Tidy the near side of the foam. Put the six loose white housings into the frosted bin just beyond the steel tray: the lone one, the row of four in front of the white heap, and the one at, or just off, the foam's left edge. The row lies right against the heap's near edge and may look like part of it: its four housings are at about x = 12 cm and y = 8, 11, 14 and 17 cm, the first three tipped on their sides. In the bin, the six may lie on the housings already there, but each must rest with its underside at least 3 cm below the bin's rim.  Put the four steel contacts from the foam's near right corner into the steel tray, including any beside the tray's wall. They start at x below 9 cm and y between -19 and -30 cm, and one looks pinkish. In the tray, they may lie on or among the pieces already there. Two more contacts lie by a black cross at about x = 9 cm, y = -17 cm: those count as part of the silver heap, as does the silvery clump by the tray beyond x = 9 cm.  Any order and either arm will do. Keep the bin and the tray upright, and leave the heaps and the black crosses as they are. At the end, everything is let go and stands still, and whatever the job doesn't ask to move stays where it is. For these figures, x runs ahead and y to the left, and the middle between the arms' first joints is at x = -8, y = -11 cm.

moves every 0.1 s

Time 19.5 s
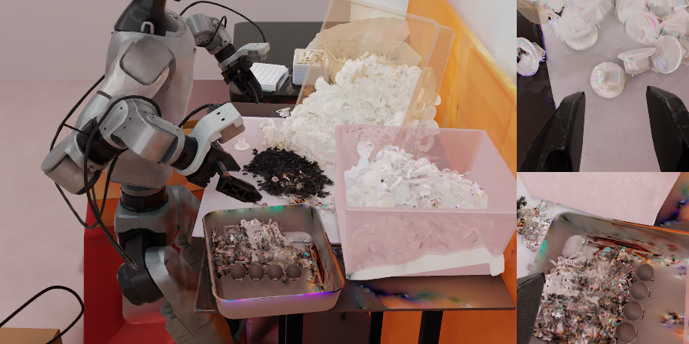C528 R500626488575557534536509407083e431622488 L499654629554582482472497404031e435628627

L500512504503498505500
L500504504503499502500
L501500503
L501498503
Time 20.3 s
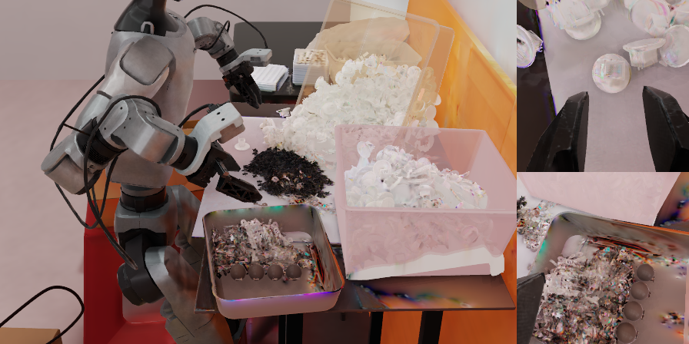C528 R500626488575557534536509407083e431622488 L499656629551585484474497404029e436629627

L501498501
hold
hold
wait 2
L503507499
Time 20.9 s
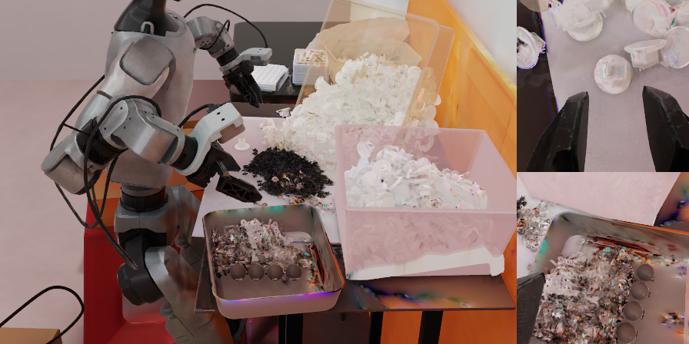C528 R500626488575557534536509407083e431622488 L499656630551584485474499404029e436629627

L505515497
L507522495
L508524495
L507520495
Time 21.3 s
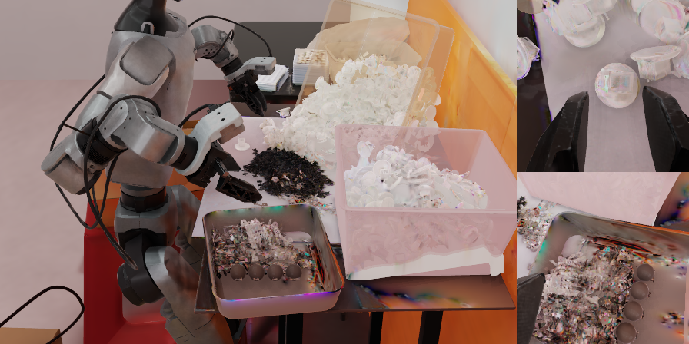C528 R500626488575557534536509407083e431622488 L502662629552584485474499403029e438631626

L506517496
L503511496
L501507497
L499504497499501500471
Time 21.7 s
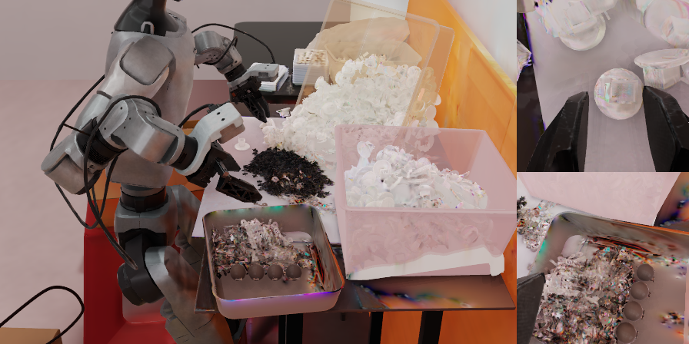C528 R500626488575557534536509407083e431622488 L503665629552584485474499404022e439632625

L499503497499500500471
L499502497499500501485
L499502497499500501486
L499502497499501501486
